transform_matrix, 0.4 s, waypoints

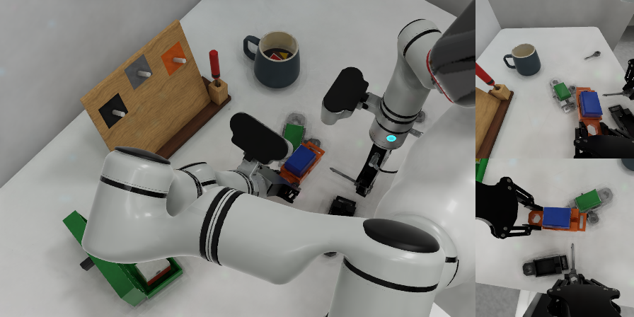R 154 -79 61, -1 12 -99, 15 -98 -12, 20. L 262 13 67, 3 -57 -82, -100 -5 0, 32. Camera -31 463 1079, 33 -37 -87, -75 -66 0
right matrix: 0.988 0.152 -0.011 0.154 0.152 -0.981 0.123 -0.079 0.008 -0.123 -0.992 0.061; gripper: 0.020
left matrix: 0.042 -0.999 0.028 0.262 -0.817 -0.050 -0.575 0.013 0.576 0.001 -0.818 0.067; gripper: 0.032

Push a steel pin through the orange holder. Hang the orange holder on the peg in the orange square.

right matrix: 0.998 0.060 -0.011 0.157 0.061 -0.987 0.151 -0.043 -0.002 -0.151 -0.989 0.066; gripper: 0.009
left gripper: 0.020
